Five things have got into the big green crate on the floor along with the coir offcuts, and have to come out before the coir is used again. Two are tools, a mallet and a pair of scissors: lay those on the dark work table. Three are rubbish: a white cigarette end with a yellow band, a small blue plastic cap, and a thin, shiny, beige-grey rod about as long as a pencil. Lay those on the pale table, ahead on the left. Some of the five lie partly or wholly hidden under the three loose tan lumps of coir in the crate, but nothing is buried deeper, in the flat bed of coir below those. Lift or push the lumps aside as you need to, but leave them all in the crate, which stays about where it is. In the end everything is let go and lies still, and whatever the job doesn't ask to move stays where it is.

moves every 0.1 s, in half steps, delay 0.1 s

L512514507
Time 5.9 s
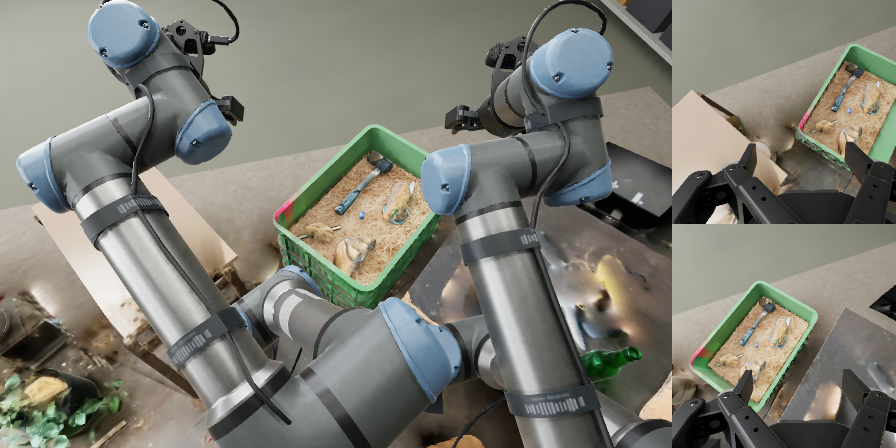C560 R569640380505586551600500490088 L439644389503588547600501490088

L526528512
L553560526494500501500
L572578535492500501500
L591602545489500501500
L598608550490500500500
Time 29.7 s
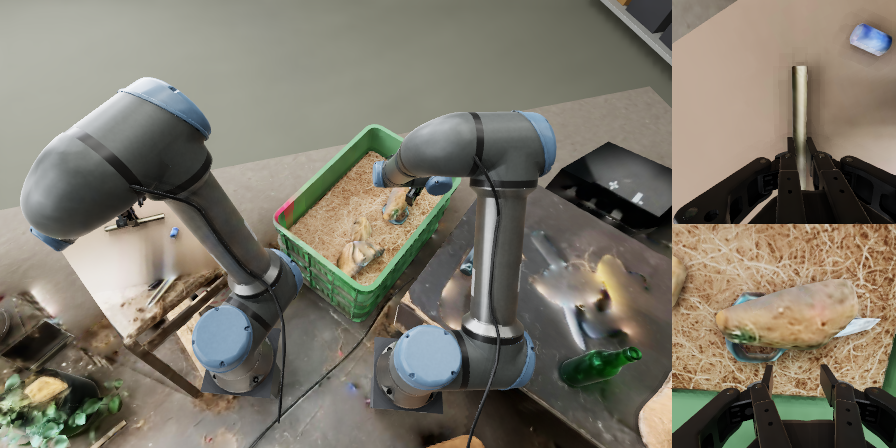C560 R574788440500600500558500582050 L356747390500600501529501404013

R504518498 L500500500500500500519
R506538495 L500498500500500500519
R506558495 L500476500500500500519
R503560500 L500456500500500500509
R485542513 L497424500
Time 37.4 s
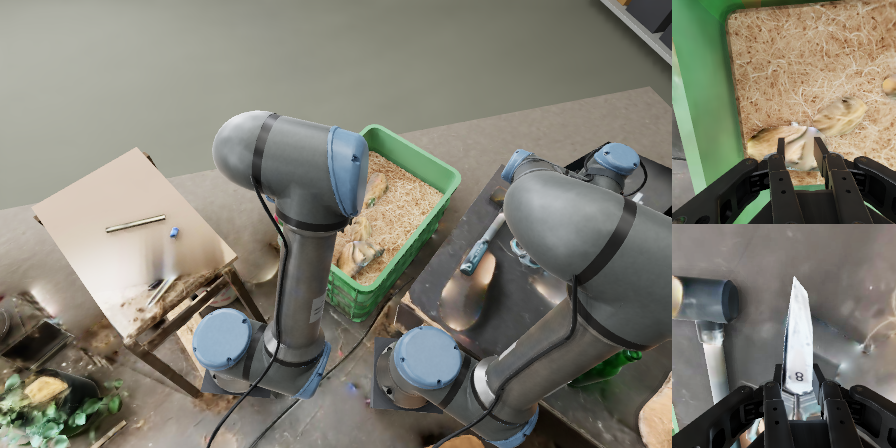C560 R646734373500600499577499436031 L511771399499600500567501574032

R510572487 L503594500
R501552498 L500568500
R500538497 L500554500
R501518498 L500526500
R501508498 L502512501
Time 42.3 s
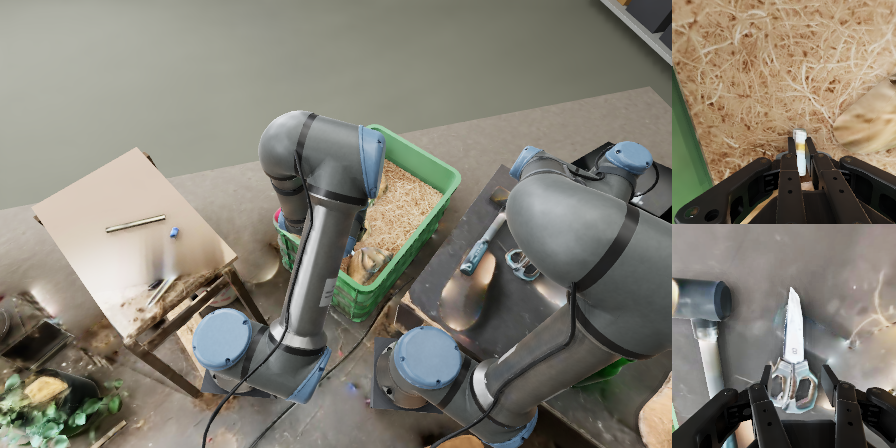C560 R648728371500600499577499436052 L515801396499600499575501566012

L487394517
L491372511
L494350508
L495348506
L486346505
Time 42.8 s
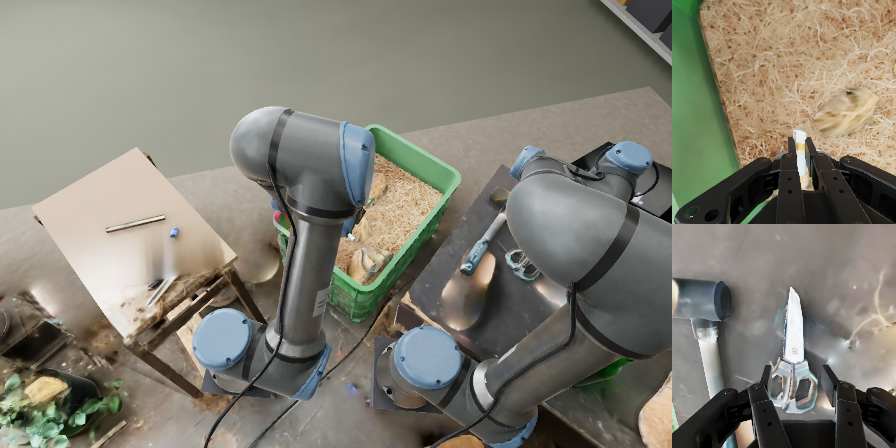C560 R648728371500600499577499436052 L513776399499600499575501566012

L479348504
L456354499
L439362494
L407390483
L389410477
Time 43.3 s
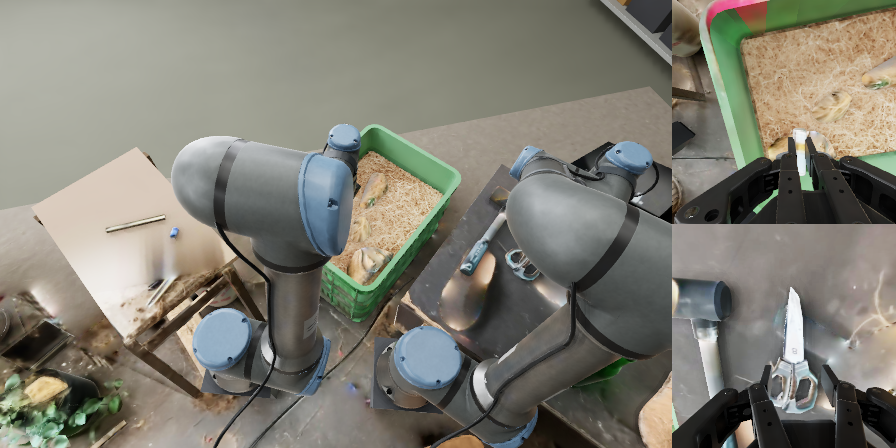C560 R648728371500600499577499436052 L504743399500600500575501566012

L365444469
L360460465
L353484462
L351492461
L348500461
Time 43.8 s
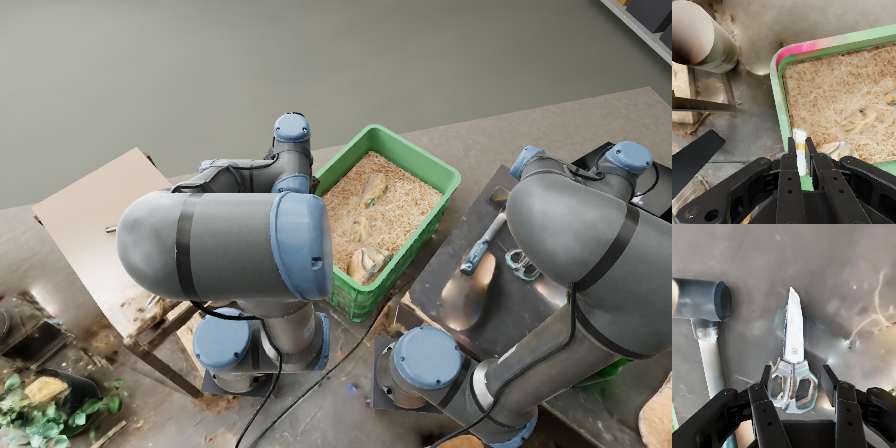C560 R648728371500600499577499436052 L474732392500600500575501566012

L351500461
L351500461
L351500461
L351500461
L351500461
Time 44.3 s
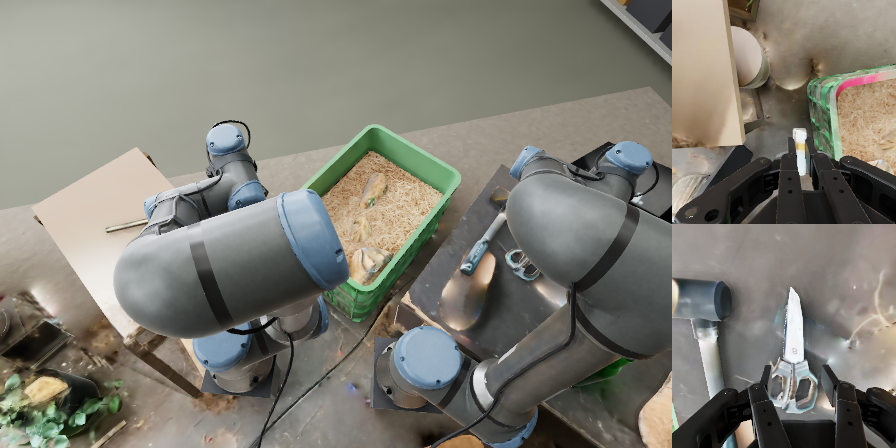C560 R648728371500600499577499436052 L440732383500600500575500566012

L351500461
L351502461
L352502459
L350500462
L350500462
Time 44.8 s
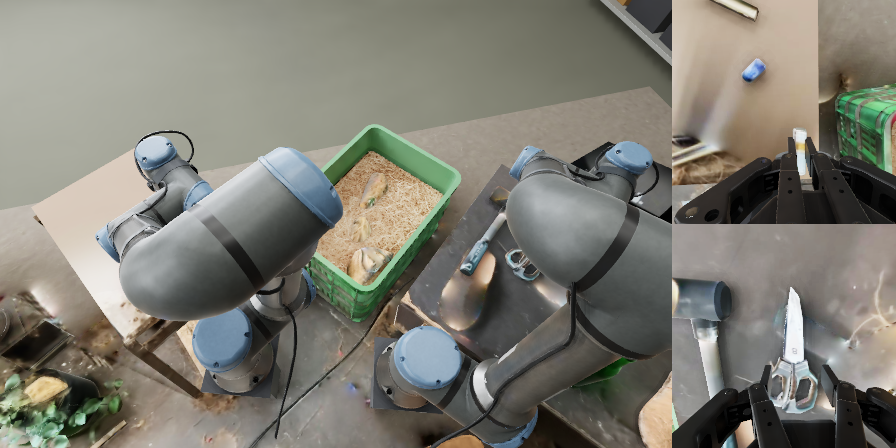C560 R648728371500600499577499436052 L407733374500600500575501566012

L350500462
L361506464
L372510467
L403534475
L422552480
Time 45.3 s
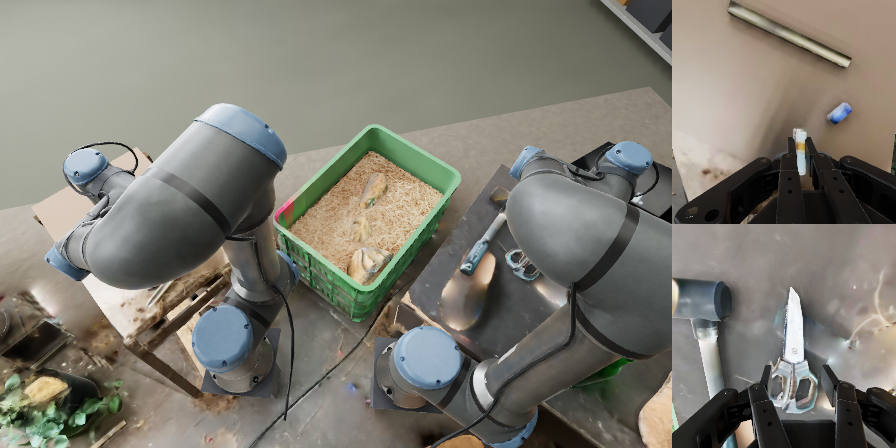C560 R648728371500600499577499436052 L375734366499600500575501566012

L457566490
L475564493
L496550499
L498536499
L503516500
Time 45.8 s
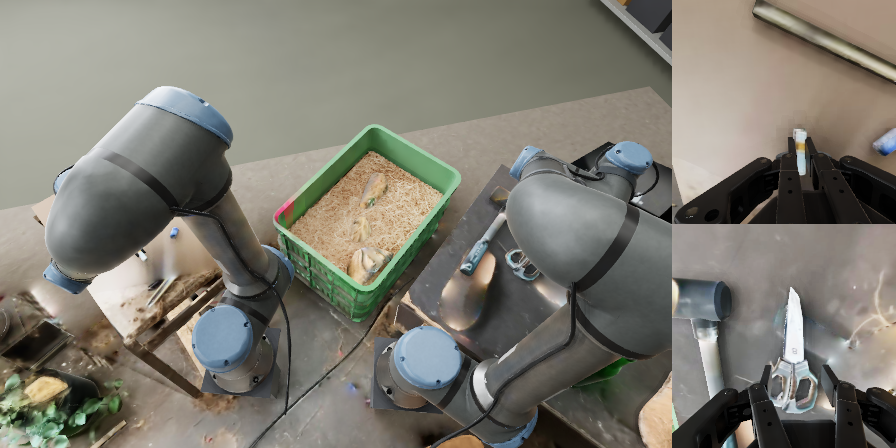C560 R648728371500600499577499436052 L367746364499600500575501566012

L502508501
hold
hold
hold
L500500500500500500522
L500498500500500500522
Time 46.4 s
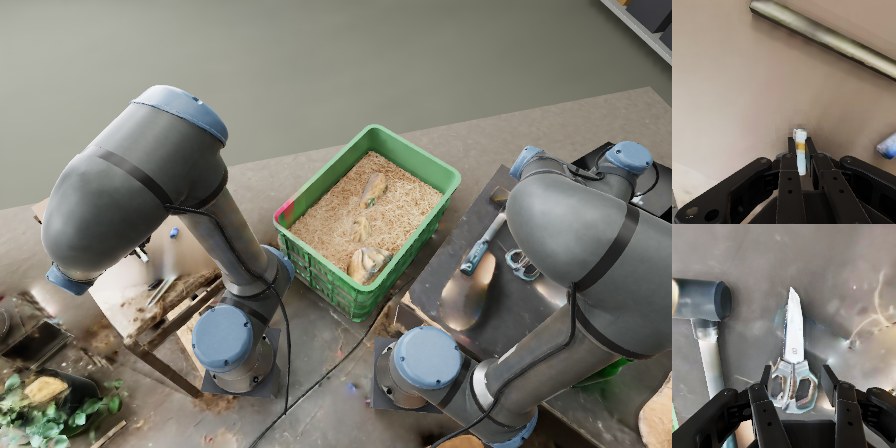C560 R648728371500600499577499436052 L367747364500600500575501566012

L500482500500500500522
L500466500500500500511
L499436502
L500420500
L499414502
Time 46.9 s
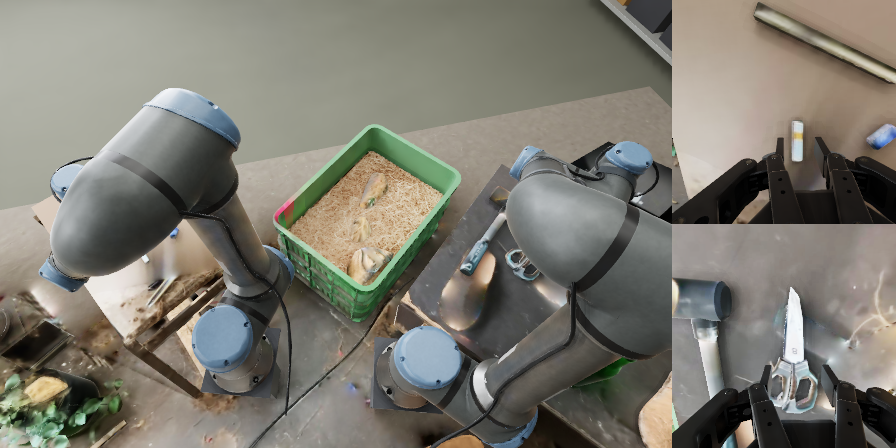C560 R648728371500600499577499436052 L367741364500600500575500566034

L500422500
L498438499
L500448500
L500472500
L500486500
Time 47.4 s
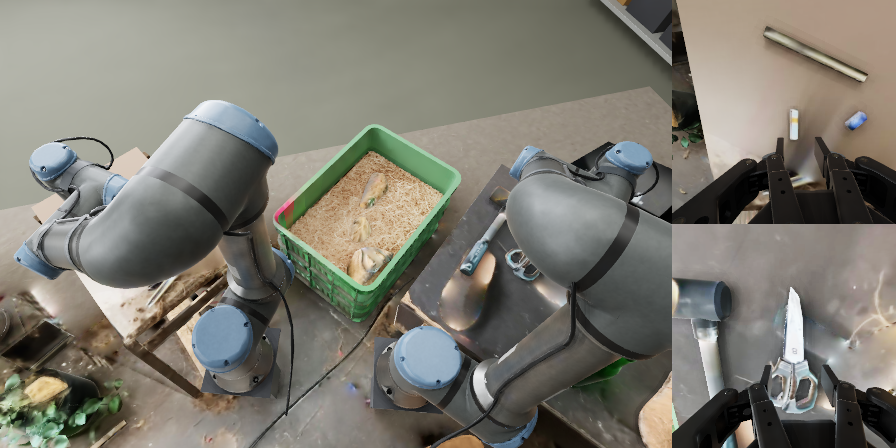C560 R648728371500600499577499436052 L367726364500600500575500566034

hold
hold
hold
hold
hold
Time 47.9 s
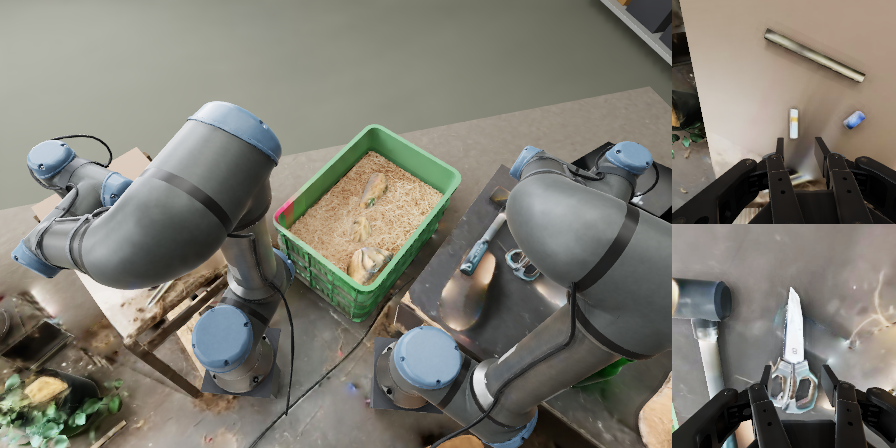C560 R648728371500600499577499436052 L367725364500600500575500566034

hold
hold
hold
hold
hold
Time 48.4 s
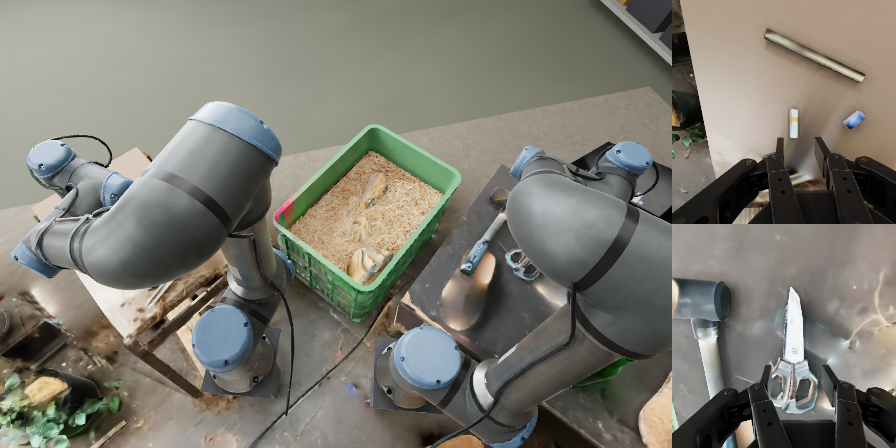C560 R648728371500600499577499436052 L367725364500600500575501566034

hold
hold
hold
hold
hold
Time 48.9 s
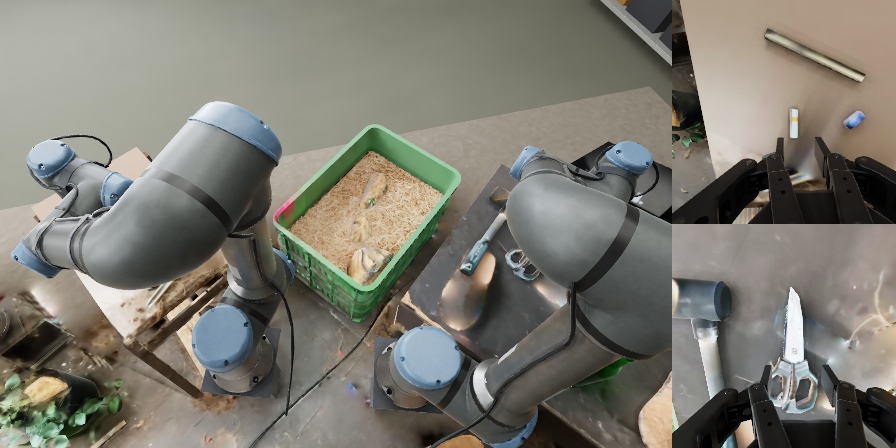C560 R648728371500600499577499436052 L367725364500600500575501566034

done
